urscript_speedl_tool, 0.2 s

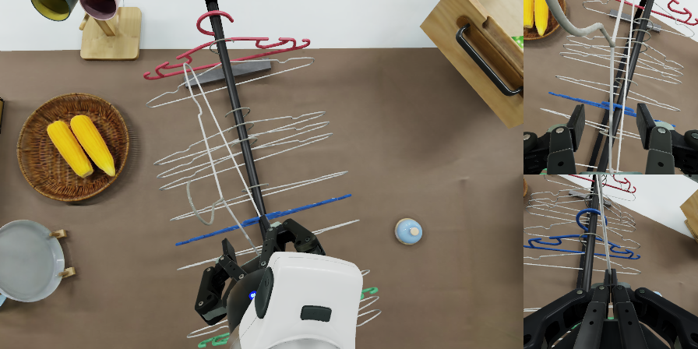R 56 503 -125, 0 65 76, 92 -30 25, 4. L -19 423 -10, -19 86 48, 86 -9 50, 52. Camera 874, 0 99 16, 100 0 0

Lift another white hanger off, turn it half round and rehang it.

speedl(in_tool([0.000, 0.000, 0.000, 0.00, 0.00, 0.00]), a=5) # right
rq_move(255) # right
speedl(in_tool([0.006, 0.004, -0.007, -0.05, -0.02, 0.03]), a=5) # left
rq_move(223) # left
